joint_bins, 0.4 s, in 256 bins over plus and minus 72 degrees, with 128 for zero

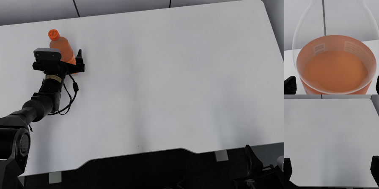R joints 2 -1 -29 -1 65 0, 101 -308 257, 87 4 -49, 4 -100 -1, 99. L joints -10 114 -54 1 -35 0, 511 224 125, 91 -16 -37, -18 -98 0, 99. Camera 24 22 953, 35 -4 -94, -13 -99 0

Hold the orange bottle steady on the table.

128 128 128 128 128 128 255 128 128 128 128 128 128 62
